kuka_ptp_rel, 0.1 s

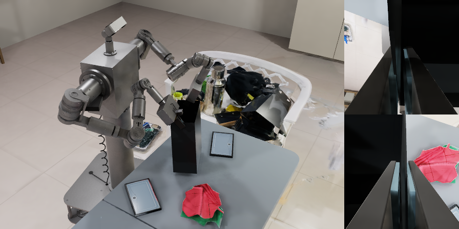R joints 155 -110 20 100 21 -121 -106, 414 -75 337, 64 7 -77, 16 -99 4, 4. L joints -155 -114 126 -58 -53 130 -75, 372 132 337, -39 -4 -92, 16 -99 -3, 4. Camera 878 -1468 1406, -29 77 -56, 94 35 0

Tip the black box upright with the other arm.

R: PTP_REL {A1 -0.62, A2 0.50, A3 -0.34, A4 0.48, A5 -0.31, A6 0.23, A7 0.07}
R: GRIP(0.0)
L: PTP_REL {A1 0.09, A2 0.10, A3 0.23, A4 1.33, A5 -0.39, A6 -0.83, A7 0.49}
L: GRIP(0.0)
